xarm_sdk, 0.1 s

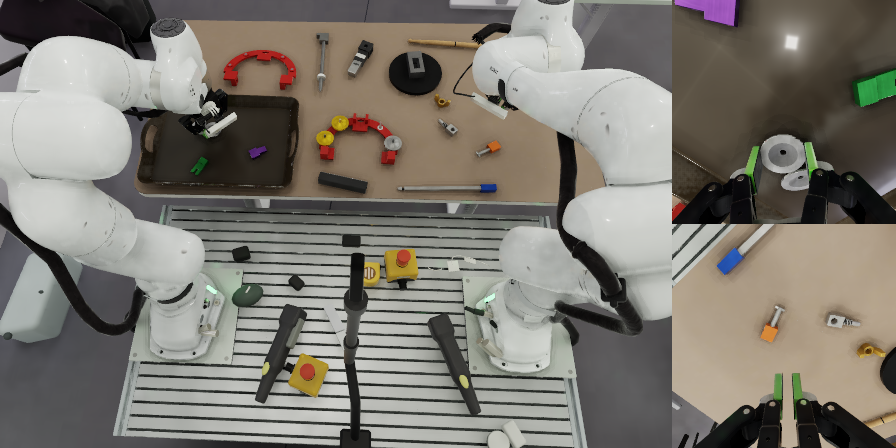R 412 -342 150, 7 -5 -100, 55 83 0, 12. L 420 377 24, 0 -1 -100, -74 67 0, 45. Camera -313 9 1073, 41 2 -91, 4 -100 -1
right.set_servo_cartesian([411.9, -342.0, 150.1, -180.0, 4.8, 146.5])
right.set_gripper_position(119)
left.set_servo_cartesian([420.0, 377.1, 24.3, -179.7, -0.3, -132.1])
left.set_gripper_position(440)

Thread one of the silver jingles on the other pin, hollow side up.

left.set_servo_cartesian([420.2, 352.7, 52.9, -180.0, -0.1, -129.0])
left.set_gripper_position(51)
